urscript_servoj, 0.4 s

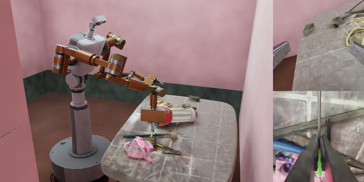R joints 13 61 -10 -67 92 67 -45, 560 -255 64, 0 1 -100, 99 14 0, 2. L joints 85 97 -87 -117 30 32 -13, 425 445 117, 93 -2 -36, -13 -95 -29, 84. Camera 958 -1684 872, -32 88 -34, 94 34 0
servoj([0.2260, 1.0578, -0.1760, -1.1681, 1.6050, 1.1632, -0.7847]) # right
rq_move(249) # right
servoj([1.4898, 1.6962, -1.5137, -2.0492, 0.5280, 0.5596, -0.2285]) # left
rq_move(1) # left

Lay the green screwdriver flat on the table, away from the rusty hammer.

servoj([0.2689, 1.1084, -0.1752, -1.2433, 1.5983, 1.1907, -0.6286]) # right
rq_move(255) # right
servoj([1.4858, 1.6919, -1.5123, -2.0527, 0.5260, 0.5674, -0.2276]) # left
